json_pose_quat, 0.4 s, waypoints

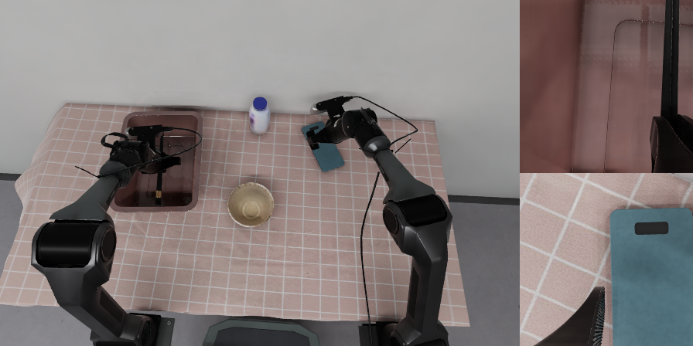R 532 -158 51, 34 14 -93, 37 -93 0, 93. L 418 315 57, 32 3 -95, 10 -100 0, 11. Camera 48 36 877, 40 0 -92, 3 -100 2
{"right": {"position": [0.532, -0.158, 0.051], "rotation": [0.036, -0.965, -0.182, -0.184], "gripper": 0.093}, "left": {"position": [0.418, 0.315, 0.057], "rotation": [0.008, -0.986, -0.049, -0.161], "gripper": 0.011}}

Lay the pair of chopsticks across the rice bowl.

{"right": {"rotation": [0.036, -0.965, -0.183, -0.184], "gripper": 0.094}, "left": {"position": [0.417, 0.306, 0.113], "rotation": [0.005, -0.986, -0.028, -0.162], "gripper": 0.008}}
